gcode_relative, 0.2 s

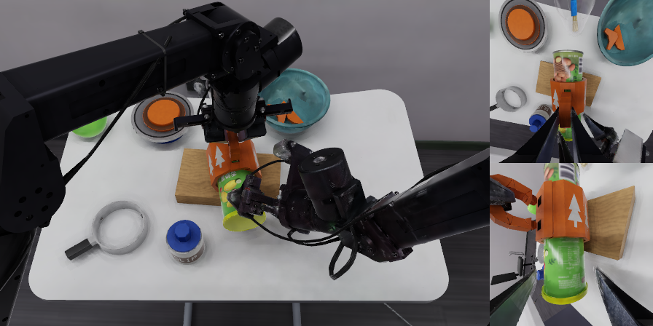R 274 -33 91, 41 67 -62, 11 -71 -70, 87. L 358 -1 160, 20 6 -98, 18 -98 -3, 14. Camera -33 -27 708, 53 1 -85, 0 -100 -1

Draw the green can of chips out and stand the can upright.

T1 G91 G1 X3.7 Y6.3 Z-4.7 A0.0 B0.0 C0.0 S87.3
T2 G91 G1 X-0.2 Y0.6 Z-1.3 A0.0 B0.0 C0.0 S0.0
